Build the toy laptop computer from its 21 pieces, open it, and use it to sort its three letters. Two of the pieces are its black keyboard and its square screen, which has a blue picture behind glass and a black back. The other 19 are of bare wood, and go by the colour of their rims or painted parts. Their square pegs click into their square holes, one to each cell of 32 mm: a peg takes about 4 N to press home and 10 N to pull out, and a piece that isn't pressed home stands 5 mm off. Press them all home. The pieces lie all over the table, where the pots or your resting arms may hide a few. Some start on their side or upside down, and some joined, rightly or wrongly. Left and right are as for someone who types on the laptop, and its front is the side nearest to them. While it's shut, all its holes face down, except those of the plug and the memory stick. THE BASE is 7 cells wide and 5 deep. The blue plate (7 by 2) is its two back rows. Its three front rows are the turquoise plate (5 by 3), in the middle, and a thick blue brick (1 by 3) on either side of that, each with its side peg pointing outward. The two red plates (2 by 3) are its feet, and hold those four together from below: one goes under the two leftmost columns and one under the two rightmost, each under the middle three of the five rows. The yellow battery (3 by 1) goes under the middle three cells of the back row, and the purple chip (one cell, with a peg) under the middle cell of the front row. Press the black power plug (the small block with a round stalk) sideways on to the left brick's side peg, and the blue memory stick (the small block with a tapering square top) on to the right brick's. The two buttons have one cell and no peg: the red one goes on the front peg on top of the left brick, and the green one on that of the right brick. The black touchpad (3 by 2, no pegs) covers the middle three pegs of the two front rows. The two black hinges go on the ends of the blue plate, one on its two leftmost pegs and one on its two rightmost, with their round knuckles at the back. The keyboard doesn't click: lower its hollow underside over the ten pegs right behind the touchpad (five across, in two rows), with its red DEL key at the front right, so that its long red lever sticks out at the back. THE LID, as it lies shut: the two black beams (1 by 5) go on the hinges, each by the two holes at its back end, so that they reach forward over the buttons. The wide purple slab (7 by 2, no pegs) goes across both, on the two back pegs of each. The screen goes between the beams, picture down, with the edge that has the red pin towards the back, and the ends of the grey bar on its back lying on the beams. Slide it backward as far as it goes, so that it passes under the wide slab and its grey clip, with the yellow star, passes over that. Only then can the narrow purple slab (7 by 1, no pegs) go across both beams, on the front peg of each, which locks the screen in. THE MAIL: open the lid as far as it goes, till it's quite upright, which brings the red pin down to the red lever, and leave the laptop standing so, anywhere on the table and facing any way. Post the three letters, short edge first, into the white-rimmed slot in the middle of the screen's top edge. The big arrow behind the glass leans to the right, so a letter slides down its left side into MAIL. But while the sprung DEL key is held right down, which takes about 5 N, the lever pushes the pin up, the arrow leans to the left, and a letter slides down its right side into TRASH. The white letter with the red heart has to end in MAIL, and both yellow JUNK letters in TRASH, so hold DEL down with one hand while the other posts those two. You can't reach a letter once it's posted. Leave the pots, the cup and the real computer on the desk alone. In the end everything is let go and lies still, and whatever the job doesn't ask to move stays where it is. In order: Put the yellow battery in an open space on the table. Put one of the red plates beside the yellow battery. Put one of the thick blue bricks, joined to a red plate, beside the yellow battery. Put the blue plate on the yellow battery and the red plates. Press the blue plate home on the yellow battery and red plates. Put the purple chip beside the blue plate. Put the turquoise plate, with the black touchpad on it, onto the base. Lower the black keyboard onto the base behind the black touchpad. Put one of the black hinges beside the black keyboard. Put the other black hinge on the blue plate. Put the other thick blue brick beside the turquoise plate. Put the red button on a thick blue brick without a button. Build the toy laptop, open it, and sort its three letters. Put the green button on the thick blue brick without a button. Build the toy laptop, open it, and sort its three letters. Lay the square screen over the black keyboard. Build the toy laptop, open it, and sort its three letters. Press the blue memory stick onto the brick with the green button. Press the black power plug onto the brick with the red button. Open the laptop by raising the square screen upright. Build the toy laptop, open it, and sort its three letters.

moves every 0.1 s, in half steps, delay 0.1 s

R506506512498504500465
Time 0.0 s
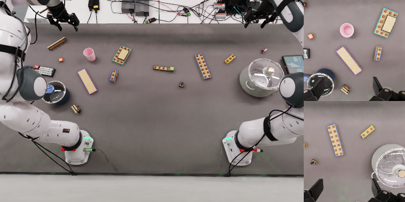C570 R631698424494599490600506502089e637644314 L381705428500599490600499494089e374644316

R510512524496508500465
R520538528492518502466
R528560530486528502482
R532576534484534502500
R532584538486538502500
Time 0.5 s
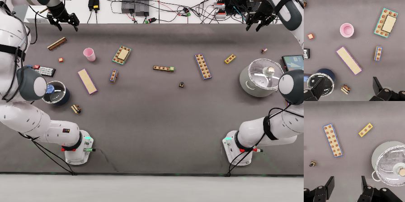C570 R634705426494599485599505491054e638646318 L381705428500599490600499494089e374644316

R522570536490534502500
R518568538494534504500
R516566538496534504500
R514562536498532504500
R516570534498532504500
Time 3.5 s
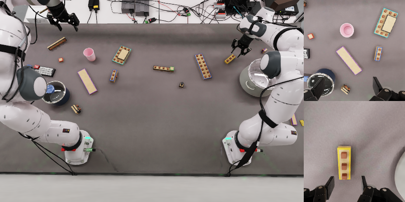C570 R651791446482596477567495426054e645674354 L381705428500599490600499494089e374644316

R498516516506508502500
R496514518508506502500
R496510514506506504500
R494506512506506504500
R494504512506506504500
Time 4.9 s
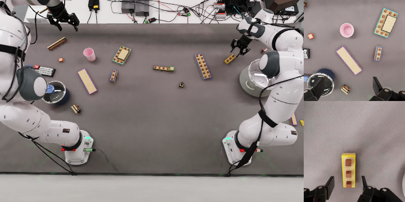C570 R651794449481597482566499424054e645676355 L381705428500599490600499494089e374644316

R496500500
hold
R498496498
R498496498
R496514490498502502500
R494530480496502502500
R494530482
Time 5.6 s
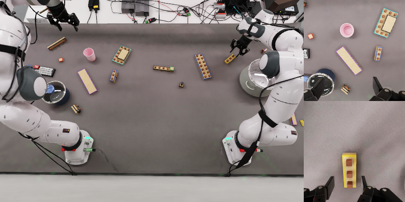C570 R650795448480596482565499424054e645676355 L381705428500599490600499494089e374644316

R494534486
R492536492
R492534496
R490532498
R490526500
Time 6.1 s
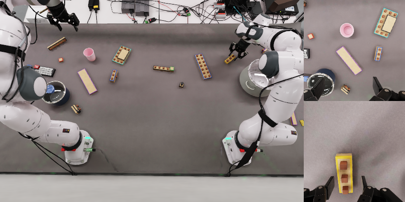C570 R650802446480596481564498423054e645677356 L381705428500599490600499494089e374644316

R490522502
R490520502
R490518502
R490516504502498502500
R490514508
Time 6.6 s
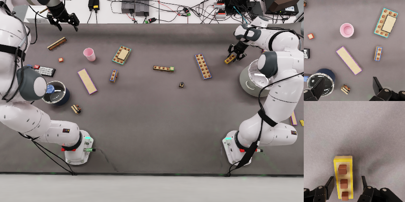C570 R649805446480596481564498423054e645679357 L381705428500599490600499494089e374644316

R492510508504498500500
R494506508
R494502506
R494502504
R494500502
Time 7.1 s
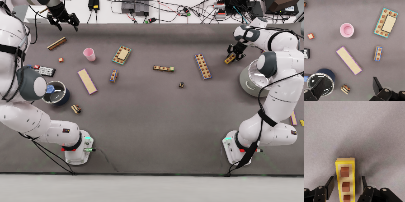C570 R649807447481596482564499423054e645679357 L381705428500599490600499494089e374644316

R496500502
R496500502
R496500502
R496500502
R496500502
R496500502
R496500502
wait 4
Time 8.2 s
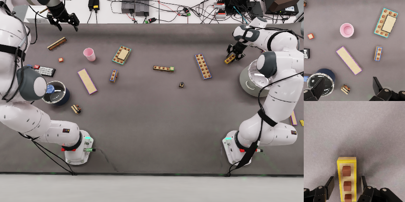C570 R648806447480596482564499424054e644679357 L381705428500599490600499494089e374644316

hold
R502502500500500502460
R502502500500500502460
R502502500500500500460
R504502500500500500463
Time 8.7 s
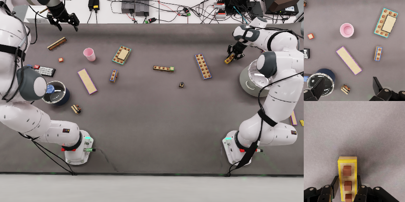C570 R648806447480596483565500424032e644679357 L381705428500599490600499494089e374644316

R504502500500500500469
R504502500500500500469
R504502500500500500469
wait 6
R504484504502500500490 L492514474496500500500
R502466510504500500490 L484528450492498500500
R502448512506500500490 L474540424490498500500
R498444512 L474534424492498500500
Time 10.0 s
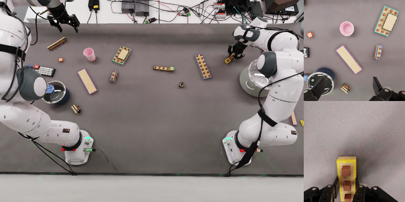C570 R649805448480597484565501424032e645679356 L380709425500599487600499495089e374643314

R490434502 L462532418
R482430490 L454534418500502498500
R474426480 L446540416
R454428464 L436544416
R438432452492502500490 L432548420506504498500
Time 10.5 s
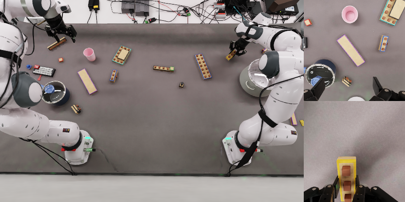C570 R648796451480597488565504424032e644674354 L372716413501598482600498496089e373641306

R428438444490504500490 L432546424508504498500
R412446444488508498490 L430546426510504500500
R404452446490510498490 L430546428510504500500
R400456448490512498490 L432546428508506502500
R398460450492512498490 L432544428508506502500
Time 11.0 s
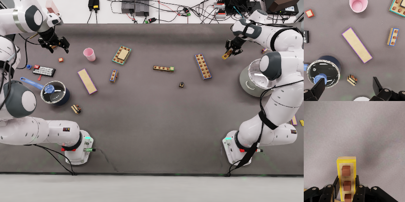C570 R634790446479597485564502423032e640668349 L360726402503599484600496495089e371640295

R398462452494514498490 L434544430508506502500
R398464454496514498490 L434544432510504500500
R426470462498512498490 L452530446508504500500
R428472464498512498490 L450528446508504502500
R424474462498514498490 L448530446508506502500
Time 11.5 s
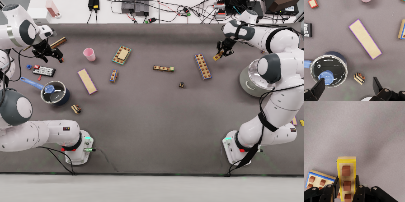C570 R617786441479596484561500420032e634664346 L350734393504599485600495494089e370640288

R412474462498516498490 L440536442508506502500
R428476466500512498490 L452526452508504502500
R424476462500512496490 L450528448508504502500
R422476460500514496490 L446530446508504502500
R412474456500516498490 L440536440508506502500
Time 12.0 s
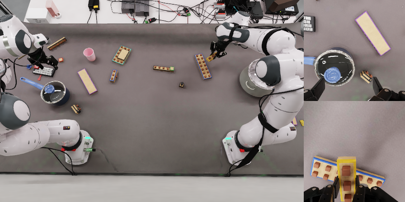C570 R604785437479596485556499417032e630662343 L340741385504599486600495492089e369640283

R430476462500512498490 L452526452508504502500
R430476458500512498490 L452528450508504502500
R426478456500514498490 L448528448508504502500
R416478452500516498490 L440534442508506502500
R432478458498514498490 L454524452508504502500
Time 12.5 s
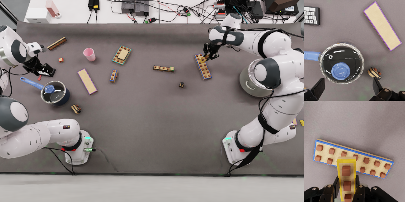C570 R590784433478597486551499414032e626660340 L330749377504599487599495491089e368640280

R430478454498512498490 L452526450508504502500
R428478452500514498490 L448528450508504502500
R418480450500516498490 L440534444508506502500
R436482454500514498490 L454526454506504502500
R432482450500512498490 L452528452506504502500
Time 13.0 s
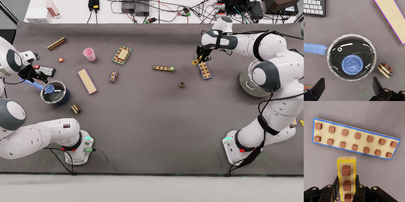C570 R576783427478597487547499412032e623658337 L320756369505599489599494491089e367640278

R432482450500514498490 L448528452506504504500
R424480444500514498490 L438534446506506504500
R438480452500512498490 L450528454506504502500
R436482448500512498490 L448532452504504502500
R434482446500514498490 L442536452504504502500
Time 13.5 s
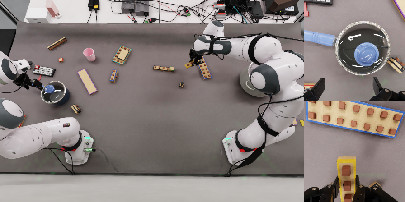C570 R564783421478597488543499410032e619657334 L311761361505599490599494490089e366641277

R428484440500516498490 L434542448502504504500
R438484446500514500490 L442538456
R438484444500514500490 L440542454
R438484442500514500490 L436544454500506504500
R432484438500514498490 L428548448500506504500
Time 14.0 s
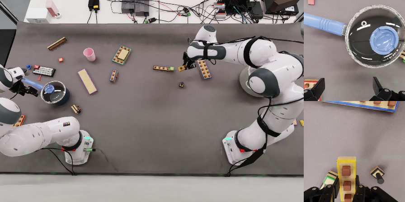C570 R551784414477597490537499407032e615656332 L301767353504600492599495489089e365641279

R442482444500512498490 L438542452500506504500
R440484440500512498490 L436542450498504504500
R440484438500514498490 L436542448498504504500
R436486434500514498490 L430546444496506504500
R448486442500512498490 L438540450496506504500
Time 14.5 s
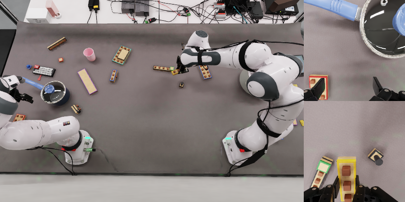C570 R539784405477597491532498405032e612656329 L291775344504600492599495488089e362641284

R446488440500512498490 L434540448496504504500
R446488438500512498490 L430540450496504504500
R440490432500514498490 L422540446496504504500
R450490440500512498490 L432534454496504504500
R450492436502512498490 L430536454496504504500
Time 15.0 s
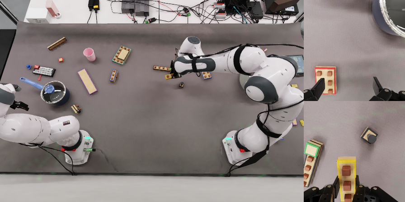C570 R527784396476597491526498404032e608656327 L281782334502599490599496485089e357641291

R450492436502512498490 L428538454496504504500
R444494430502514498490 L420542448498506502500
R454494438502512496490 L430536454496504502500
R452496436502512496490 L432536458500504502500
R450500434502512496490 L438536466504504502500
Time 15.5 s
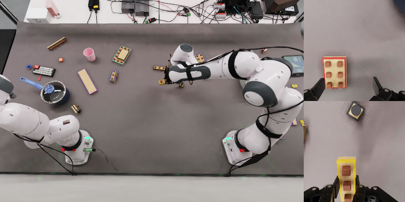C570 R517785386475597493520498402032e604656324 L270788326502599489599497483089e352643301

R446502430502512496490 L438538470510506502500
R458502444502508496490 L450530476506506502500
R456508442502508496490 L464524486506504502500
R454512440502510496490 L474520498508502502500
R448518432502512496490 L480516508512502502500
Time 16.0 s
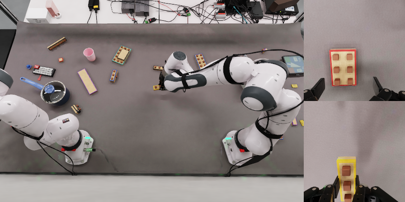C570 R507786375475597494515497401032e601656320 L264794322502600494598497481089e347646308

R458514444504510496490 L482512506510502502500
R458520440504510496490 L484508504506502502500
R458524438502510494490 L484504504504500504500
R456530432502510494490 L484504508504500504500
R464524446502508494490 L486504506
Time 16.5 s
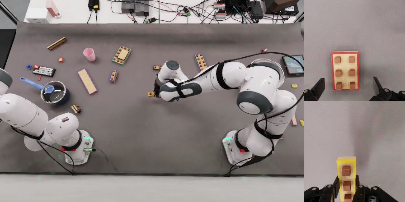C570 R498791363475597494509497401032e596658318 L263795323501600498598499481089e345647309

R464528448504510496490 L488504504
R466530454504510496490 L488504500
R466530458504510496490 L488502500
R468530460504510496490 L488502500
R476518476504508496490 L488502500
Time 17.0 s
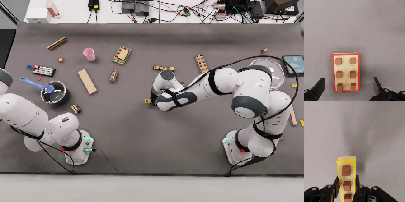C570 R493797353476597495504496400032e590661316 L263795323501600499598499481089e345647310

R476514484504506498490 L488502500
R478512490506506498490 L488502500
R478512492506506498490 L490502498
R478512490506506498490 L492502498
R478510488504506498490 L496502500
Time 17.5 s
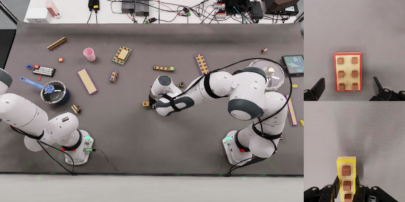C570 R490800350475597497502497400032e587663315 L262796323500600499598500480089e345647310

R480508490504504498490
R480506496506504500490
R478504500506504502490
R480502502506504502490
R482500502e484506480
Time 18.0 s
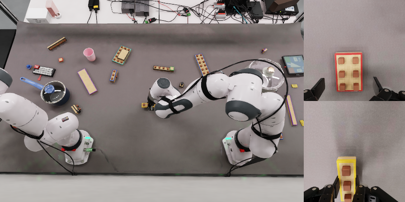C570 R488802349474597498500498400032e585664314 L261796323500600499598500480089e344648310

R486496500e486504480
R486494498
R486494494
R488494494
R488494496
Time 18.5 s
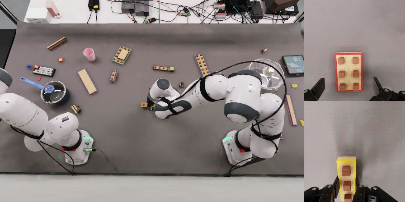C570 R487802350474597500500499400032e584664313 L261796323500600499598500480089e344648310

R488494496
R490496494
R492498494
R494498496
R494498496
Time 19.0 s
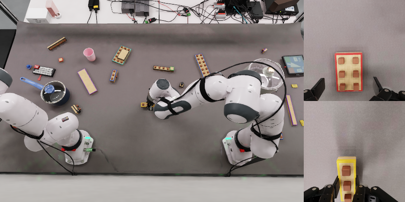C570 R487802350474597500500500400032e584664313 L261796323500600499598500480089e344648310

R494498496
R494498494
R494498494
R494498496
R494498496
R496498498
R496498498
R496500496
R496500496
R496508496
R498514494
R498518494
R496518494498502500490
